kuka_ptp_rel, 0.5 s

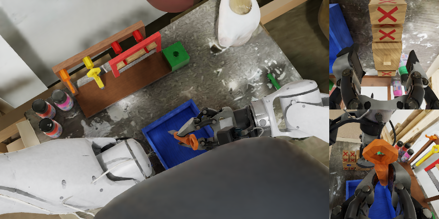R joints -79 -25 46 -113 -80 -27 -27, 277 -70 198, 16 97 -17, 93 -10 34, 15. L joints -13 -77 42 -110 76 -45 -20, 258 64 75, 1 -1 -100, -14 99 -1, 74. Camera 181 7 1022, 19 -8 -98, -38 -92 0

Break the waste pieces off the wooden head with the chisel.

R: GRIP(0.0)
L: PTP_REL {A1 1.54, A2 -4.34, A3 4.69, A4 4.57, A5 0.78, A6 5.17, A7 2.52}
L: GRIP(34.1)
